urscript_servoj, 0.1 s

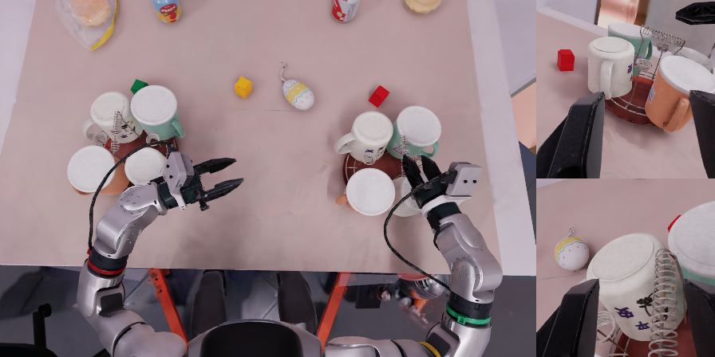R joints -5 -71 -31 -3 93 47 2, 342 -308 201, 93 18 -31, 7 -94 -33, 39. L joints -39 51 -8 -12 -72 38 -35, 317 38 227, 35 -94 -3, -91 -35 23, 39. Camera 137 -5 853, 26 -3 -97, -2 -100 2
servoj([-0.0882, -1.2413, -0.5417, -0.0583, 1.6156, 0.8270, 0.0291]) # right
rq_move(135) # right
servoj([-0.6862, 0.8976, -0.1316, -0.2182, -1.2512, 0.6705, -0.6051]) # left
rq_move(136) # left

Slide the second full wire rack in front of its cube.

servoj([0.0784, -1.2241, -0.7633, -0.1830, 1.5796, 0.8621, 0.1585]) # right
rq_move(133) # right
rq_move(132) # left
